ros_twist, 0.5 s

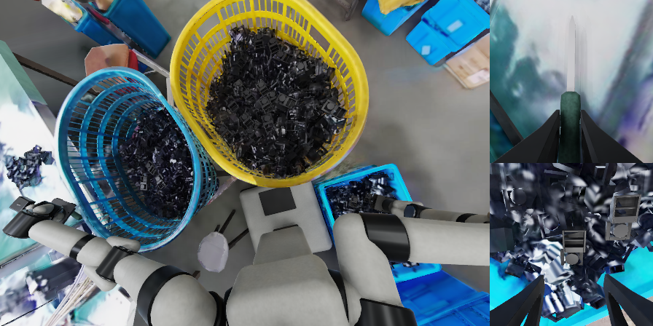R -24 -460 353, 0 0 -100, 54 84 0, 51. L 346 776 748, 18 64 -75, 72 -60 -34, 18. Camera 247 -67 1256, 11 18 -98, -29 -94 -20

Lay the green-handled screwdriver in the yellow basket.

right_twist: {linear: {x: 0.000, y: 0.000, z: 0.000}, angular: {x: 0.00, y: 0.00, z: 0.00}}
right_gripper: {position: 0.053}
left_twist: {linear: {x: 0.129, y: -0.130, z: 0.139}, angular: {x: -0.17, y: 0.25, z: -0.69}}
left_gripper: {position: 0.000}
